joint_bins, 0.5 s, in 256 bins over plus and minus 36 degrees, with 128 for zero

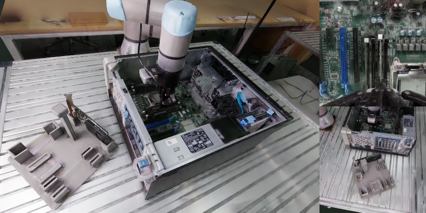R joints 64 -91 135 -133 -88 -117, 393 -35 61, -1 4 -100, -100 -1 1, 2. Camera 721 -273 495, -55 38 -74, 42 90 15

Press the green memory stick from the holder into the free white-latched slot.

128 129 128 126 128 128 0
